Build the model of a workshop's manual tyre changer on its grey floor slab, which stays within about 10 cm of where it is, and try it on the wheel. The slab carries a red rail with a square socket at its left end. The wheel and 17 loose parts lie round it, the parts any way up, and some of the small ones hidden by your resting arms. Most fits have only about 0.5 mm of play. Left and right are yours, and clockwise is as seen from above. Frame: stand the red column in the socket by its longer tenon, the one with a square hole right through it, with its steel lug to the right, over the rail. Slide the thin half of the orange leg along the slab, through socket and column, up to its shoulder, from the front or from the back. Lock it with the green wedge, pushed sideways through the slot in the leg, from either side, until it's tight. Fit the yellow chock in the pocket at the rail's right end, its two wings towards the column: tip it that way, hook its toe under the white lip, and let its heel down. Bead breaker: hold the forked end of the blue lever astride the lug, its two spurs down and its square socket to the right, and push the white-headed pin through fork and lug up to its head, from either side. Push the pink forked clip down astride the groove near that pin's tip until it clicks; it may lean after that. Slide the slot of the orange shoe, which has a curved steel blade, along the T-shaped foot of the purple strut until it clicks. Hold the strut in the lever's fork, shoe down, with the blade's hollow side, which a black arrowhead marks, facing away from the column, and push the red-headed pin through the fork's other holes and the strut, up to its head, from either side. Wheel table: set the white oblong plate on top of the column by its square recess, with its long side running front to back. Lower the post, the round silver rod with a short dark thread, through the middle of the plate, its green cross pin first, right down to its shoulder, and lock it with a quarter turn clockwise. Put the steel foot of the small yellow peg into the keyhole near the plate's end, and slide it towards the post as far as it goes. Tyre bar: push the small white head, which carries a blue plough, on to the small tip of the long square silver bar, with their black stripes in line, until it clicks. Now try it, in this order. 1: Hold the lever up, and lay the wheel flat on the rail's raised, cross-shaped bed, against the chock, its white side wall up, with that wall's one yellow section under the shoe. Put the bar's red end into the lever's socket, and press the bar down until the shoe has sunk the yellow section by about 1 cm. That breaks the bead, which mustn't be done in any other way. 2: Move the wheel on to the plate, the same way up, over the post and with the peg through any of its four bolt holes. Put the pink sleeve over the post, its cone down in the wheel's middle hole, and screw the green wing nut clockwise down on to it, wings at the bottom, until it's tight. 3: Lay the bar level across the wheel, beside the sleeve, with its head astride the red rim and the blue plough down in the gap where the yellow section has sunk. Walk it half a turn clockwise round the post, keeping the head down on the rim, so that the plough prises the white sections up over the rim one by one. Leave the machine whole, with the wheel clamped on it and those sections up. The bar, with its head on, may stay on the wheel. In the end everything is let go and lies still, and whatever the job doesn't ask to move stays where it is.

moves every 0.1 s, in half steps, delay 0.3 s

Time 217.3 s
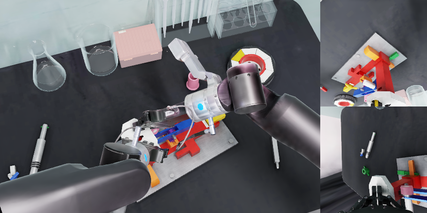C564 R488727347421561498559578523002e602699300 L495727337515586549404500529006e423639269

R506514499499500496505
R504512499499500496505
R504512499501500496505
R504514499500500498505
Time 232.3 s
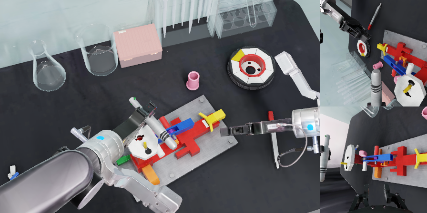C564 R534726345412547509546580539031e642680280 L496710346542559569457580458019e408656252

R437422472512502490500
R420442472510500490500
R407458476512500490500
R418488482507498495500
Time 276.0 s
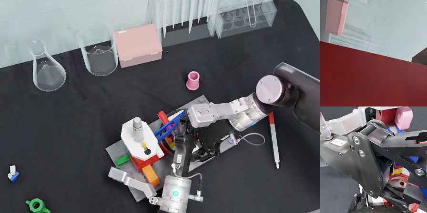C564 R518760347433570477468501595037e611683306 L518731359519470594466409478018e463724237

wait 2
R502502500
hold
R504502501
R504502501
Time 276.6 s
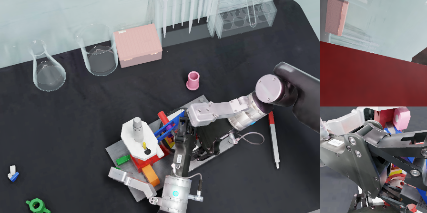C564 R518760347432570477468500595037e610683306 L518731359519470594466409478018e463724237

R505502503
R505502503
R505502503
R506502501
R505502503
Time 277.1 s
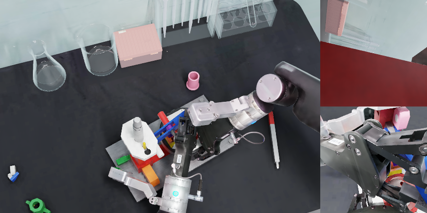C564 R518760347432570477468500595037e610683306 L518731359519470594466409478018e463724237

R507502504
R505502503
R505502503
R505502503
R505502503
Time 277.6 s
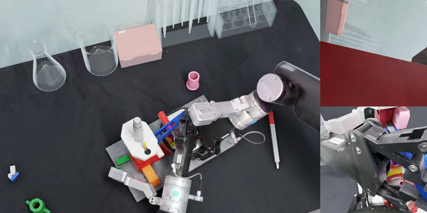C564 R518760347432570477468500595037e610683306 L518731359519470594466409478018e463724237

R505502503
R500500500
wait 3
R502500500500500500514
R500500500500500500514
R500500500500500500512
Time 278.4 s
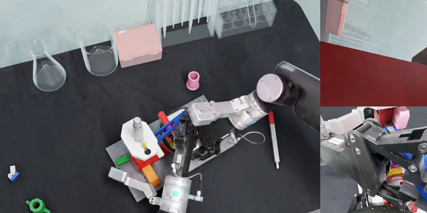C564 R518760347432570477468501595037e611683306 L518731359519470594466409478018e463724237

hold
hold
hold
hold
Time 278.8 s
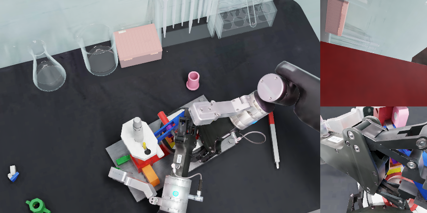C564 R519760347432570477469501595050e611683306 L518731359519470594466409478018e463724237

R504494501
R512486503
R519478508
R522474513
R522474513
R522472511
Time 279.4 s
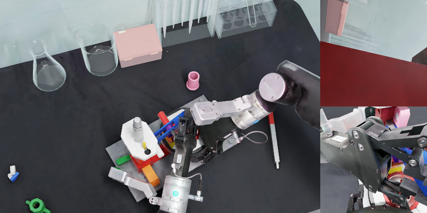C564 R520759347433570477468501595050e612682306 L518731359519470594466409478018e463724237

R532466513
R542462515
R562454524501502506500
R578446529502502511500
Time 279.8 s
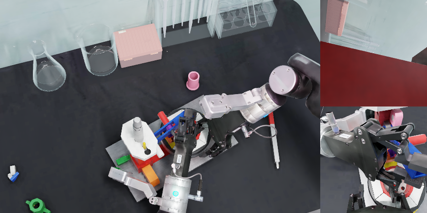C564 R526753349433570476468501595050e616679305 L518731359519470594466409478018e463724237

R590444536503508515500
R588442536504508521500
R575442531503512531500
R558440527503516542500e535496473
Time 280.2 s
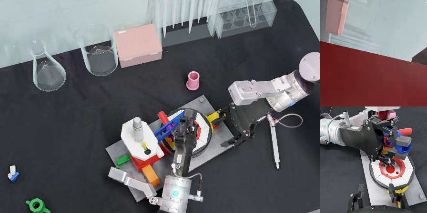C564 R538744353429566477468499595050e622676302 L518731359519470594466409478018e463724237

R496466507503514544500e521510478
R442492492503514542500
R425506476501508535500
R442510477501506525500
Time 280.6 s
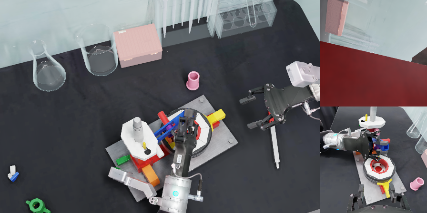C564 R549731359410543488480487597050e629676297 L518731359519470594466409478018e463724237

R470506489499502512500
R491502494
hold
hold
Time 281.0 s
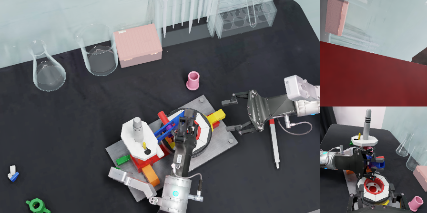C564 R537732355404525491487483598050e629681295 L518731359519470594466409478018e463724237

hold
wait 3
R504502501508492491475 L503510503494500509490
R506504499516482483475 L507518504488500518490
R516508503524470473484 L505522503487500522490
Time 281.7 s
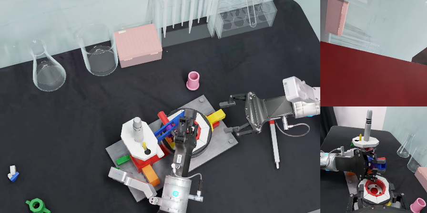C564 R537732355404525492487483598050e628681296 L518731359519470594466409478018e462724237

R526514504530464466500 L505522503489500522490
R533514509534462466500 L503522503489500522490
R537516508534460466500 L504522501487500522490
R539520508534460464500 L500512500493500513514
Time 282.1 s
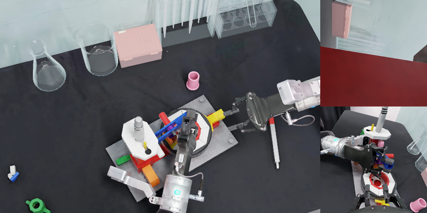C564 R541735355414545478464473589026e625678300 L520736360522482596479403486018e460723237

R540520507534460466500e483452523 L500502500500502502509
R542522505534462466500e488448518 L498502491500502500507
R550524507535460463500 L491504484
R546524504534460464500 L489508467
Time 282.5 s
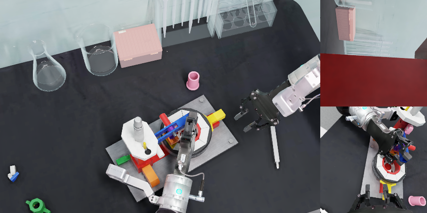C564 R549740355436571470433467566026e621672304 L521738360523489597487401491026e457723237

R544526503534460466500 L487510458
R545528501532460466500e506466501 L485488456
R547530502532460466500e506466499 L482464459
R547536502534460464500 L473434453499502504500
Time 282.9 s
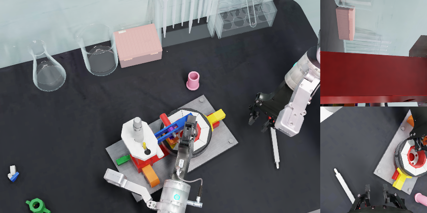C564 R560746357467592477409476535026e620664306 L519739355524489596487401492026e454723233

R545542500534462464500 L463418443497506505500
R529548496519474478500 L456410437498512510500
R516554493508488490500 L450412438497514512500
R511536494503496495500 L442416438495516513500e398432449
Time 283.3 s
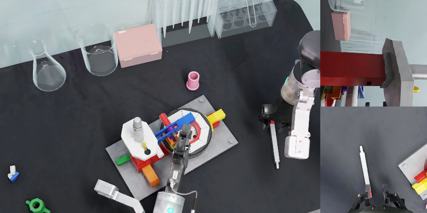C564 R570754359497600498400497503026e621661306 L514727345526491596489401493026e443719226

R502514492 L440420438495520515500e397414445
L426430437493524521500
L417440437493528525500
L406474445491532531500
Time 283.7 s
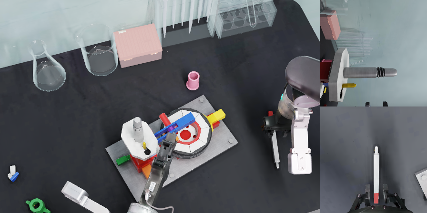C564 R572761358502600501400502498026e622663305 L504709333539497592497400498026e422704217

L398504451488536534500
L397550474488534534500e471384473
L403578493489532532500e493464492
L421602507488528526500
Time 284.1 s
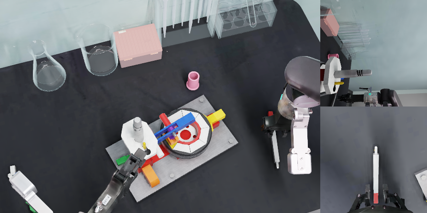C564 R572761358501600501400501498026e622663306 L490703321558509581511401503026e406681208

L435602519491524523500
L451602528492522517500
L458604532494520517500
L473582531495518515500
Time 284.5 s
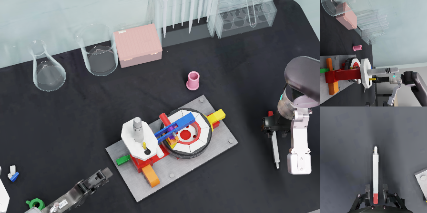C564 R572761358501600501400501498026e622663306 L473722319573531561535407505026e404674209

L482560525493516513500
L490526518497508505500
L496506509
hold
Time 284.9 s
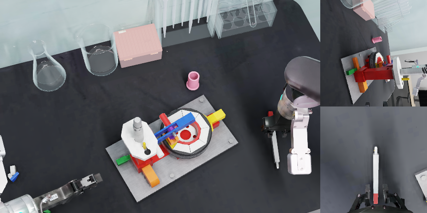C564 R572761358501600501400501498026e622663306 L467739322577542549546411504026e407686216

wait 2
R500522498500500502500
R501542496
R503538495
R500524498
